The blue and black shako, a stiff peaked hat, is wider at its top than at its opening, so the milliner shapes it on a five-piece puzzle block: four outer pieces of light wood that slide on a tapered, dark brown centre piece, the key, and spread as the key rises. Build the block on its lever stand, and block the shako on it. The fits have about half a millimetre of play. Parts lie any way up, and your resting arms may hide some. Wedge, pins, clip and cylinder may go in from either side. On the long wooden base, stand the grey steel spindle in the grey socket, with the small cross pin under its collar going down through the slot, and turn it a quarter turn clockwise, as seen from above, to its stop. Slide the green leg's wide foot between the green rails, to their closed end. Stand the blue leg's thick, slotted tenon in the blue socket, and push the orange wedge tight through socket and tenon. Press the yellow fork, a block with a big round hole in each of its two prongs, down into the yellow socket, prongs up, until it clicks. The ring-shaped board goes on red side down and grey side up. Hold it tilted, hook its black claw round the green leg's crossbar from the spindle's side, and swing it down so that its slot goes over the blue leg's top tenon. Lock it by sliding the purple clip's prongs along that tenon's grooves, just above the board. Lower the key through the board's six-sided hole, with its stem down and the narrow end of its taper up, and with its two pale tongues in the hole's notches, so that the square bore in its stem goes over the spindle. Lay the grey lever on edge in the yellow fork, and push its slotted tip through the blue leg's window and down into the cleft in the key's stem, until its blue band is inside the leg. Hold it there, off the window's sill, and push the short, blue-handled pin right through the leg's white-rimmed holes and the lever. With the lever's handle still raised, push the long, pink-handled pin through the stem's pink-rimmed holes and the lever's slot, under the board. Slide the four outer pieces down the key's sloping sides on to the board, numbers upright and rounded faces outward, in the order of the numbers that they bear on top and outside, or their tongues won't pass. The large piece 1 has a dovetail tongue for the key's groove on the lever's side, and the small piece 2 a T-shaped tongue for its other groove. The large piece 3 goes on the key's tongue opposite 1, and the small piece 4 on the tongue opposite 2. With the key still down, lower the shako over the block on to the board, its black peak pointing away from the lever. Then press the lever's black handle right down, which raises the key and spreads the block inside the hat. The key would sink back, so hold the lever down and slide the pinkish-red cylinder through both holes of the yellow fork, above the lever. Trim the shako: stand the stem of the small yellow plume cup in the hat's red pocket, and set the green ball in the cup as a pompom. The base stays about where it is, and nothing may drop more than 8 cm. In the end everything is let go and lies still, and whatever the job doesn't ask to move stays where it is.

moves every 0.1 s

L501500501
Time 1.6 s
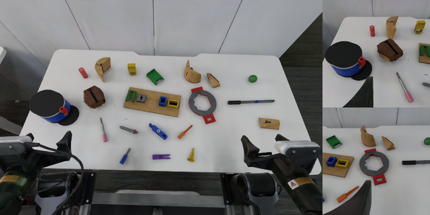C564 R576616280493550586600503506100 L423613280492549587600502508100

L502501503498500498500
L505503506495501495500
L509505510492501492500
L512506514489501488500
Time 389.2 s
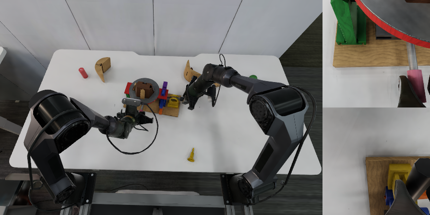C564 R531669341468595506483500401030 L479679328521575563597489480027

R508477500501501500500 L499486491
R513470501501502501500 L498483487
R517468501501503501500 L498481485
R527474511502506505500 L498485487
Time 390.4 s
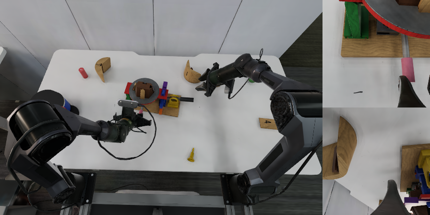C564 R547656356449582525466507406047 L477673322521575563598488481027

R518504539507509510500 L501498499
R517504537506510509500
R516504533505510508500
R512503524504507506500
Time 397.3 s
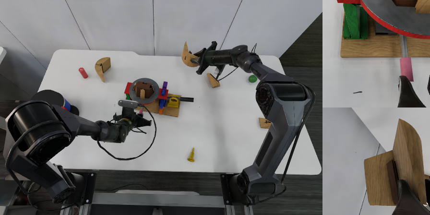C564 R541645388442561555454531417023 L478672322522575563597488480027

R513430520528504488490
R517437516526505485490
R518449512522505486490
R518458510518505487490
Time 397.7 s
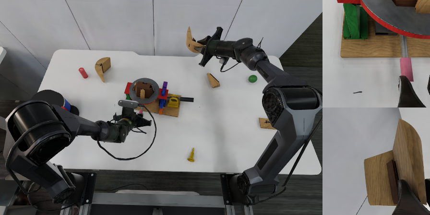C564 R543631391451554568459555427023 L478672322522575563597488480027

R518464508515505489490
R518465507514505489490
R522464506516507485490
R526462506518508482490
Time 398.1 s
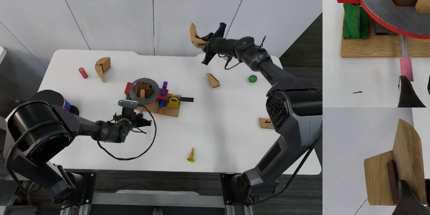C564 R546626390459552575465567434023 L478672322522575563597488480027

R529463505520508479490
R531464505520508478490
R531465504520508477490
R529465503520507477490
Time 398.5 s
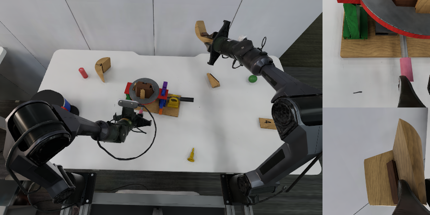C564 R553622389474549583480582446023 L478672322522575563597488480027

R526464502521506477490
R523463501521505478490
R519462500522503478490
R515461499523502477490
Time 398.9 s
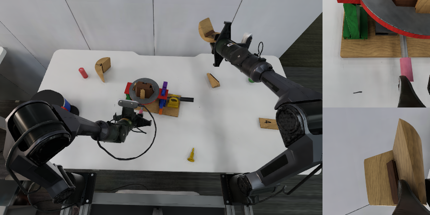C564 R557620387485541590500591458023 L478672322522575563597488480027

R509461497523499478490
R504461496524497478490
R497462495523495480490
R493463495522494482490
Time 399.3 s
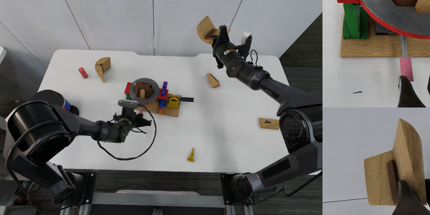C564 R556618384486531594524593473023 L478672322522575563597488480027

R494464497520495487490
R495466498518495490490
R496467498516496493490
R496468499515497495490
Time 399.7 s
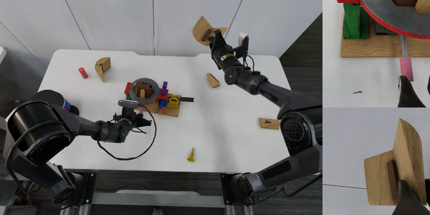C564 R553617382482525595537591483023 L478672322522575563597488480027

R496468499514497496490
R497468499514497496490
R496468499514497496490
R497468500513497497490
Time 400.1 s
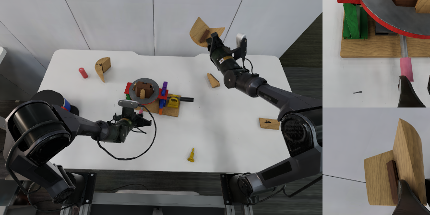C564 R550617380479523595542590488023 L478672322522575563597488480027

R499468502512498498490
R501468503512500500490
R503468504511500501490
R503469504511501501490
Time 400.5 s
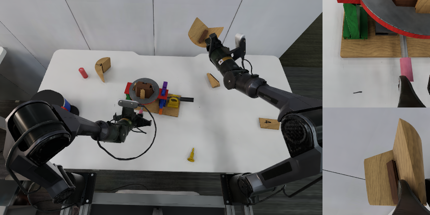C564 R549617379478521595544589490023 L478672322522575563597488480027

R504469504511501501490
R504473504509501501490
R504480503507501500490
R503488502504501500490
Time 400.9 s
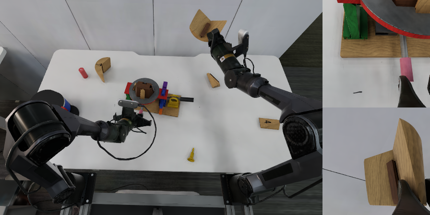C564 R550610380478513597543590497023 L478672322522575563597488480027

R502496501
hold
hold
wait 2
R489503493502495495490 L496497498
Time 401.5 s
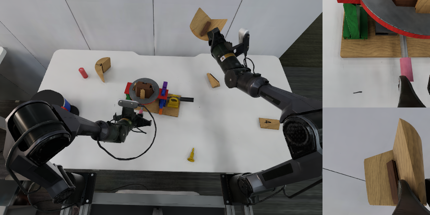C564 R550609380478512597543590499023 L477672322522575563597488480027

R478506486506489489490 L492493496499499499500
R469510478508484485490 L488492494497497499500
R463514473508482484490 L486493494496497499500
R470511479505487490490 L489497496497497500500
